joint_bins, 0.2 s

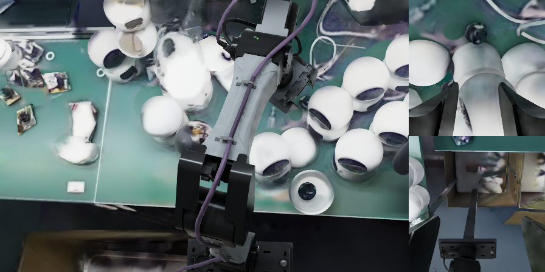R joints -12 86 110 -86 -6 -9, 279 -391 311, 49 -1 -87, -2 -100 0, 87. L joints -13 99 75 -57 5 -65, 315 224 101, 15 -12 -98, 77 -61 19, 43. Camera -2 215 1060, 23 19 -95, 4 -98 -18

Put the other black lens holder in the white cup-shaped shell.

128 128 128 128 128 128 255 128 139 130 127 128 128 121
